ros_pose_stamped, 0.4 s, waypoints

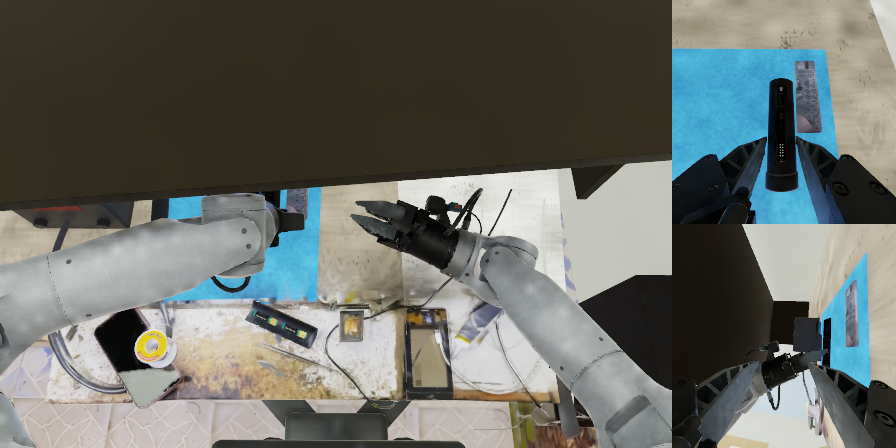R 400 -34 133, 35 93 11, 7 10 -99, 57. L 419 121 51, 46 -1 -89, 0 -100 1, 34. Camera 93 2 837, 38 0 -93, 0 -100 0
right_pose: {position: {x: 0.4004, y: -0.0340, z: 0.1328}, orientation: {x: -0.656, y: 0.112, z: -0.145, w: 0.732}}
right_gripper: {position: 0.0565}
left_pose: {position: {x: 0.4192, y: 0.1211, z: 0.0505}, orientation: {x: 0.972, y: 0.001, z: 0.235, w: 0.007}}
left_gripper: {position: 0.0344}

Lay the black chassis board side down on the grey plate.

right_pose: {position: {x: 0.4003, y: -0.0340, z: 0.1327}, orientation: {x: -0.656, y: 0.112, z: -0.145, w: 0.732}}
right_gripper: {position: 0.0578}
left_pose: {position: {x: 0.4457, y: 0.1048, z: 0.0459}, orientation: {x: 0.972, y: -0.004, z: 0.236, w: -0.005}}
left_gripper: {position: 0.0000}
